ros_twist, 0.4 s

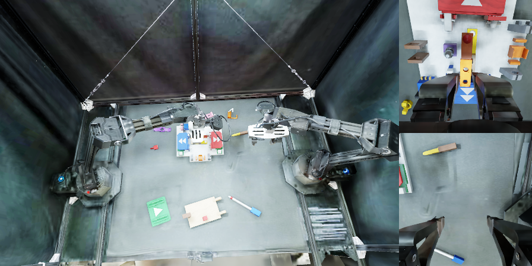R 95 -258 153, 0 0 -100, -5 -100 0, 62. L 181 24 74, 0 1 -100, -100 -2 0, 15. Camera -269 8 1036, 44 -1 -90, -5 -100 -2

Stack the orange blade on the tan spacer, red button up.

right_twist: {linear: {x: 0.000, y: 0.000, z: 0.000}, angular: {x: 0.00, y: 0.00, z: 0.00}}
right_gripper: {position: 0.062}
left_twist: {linear: {x: -0.004, y: -0.001, z: -0.004}, angular: {x: 0.00, y: 0.00, z: 0.00}}
left_gripper: {position: 0.009}
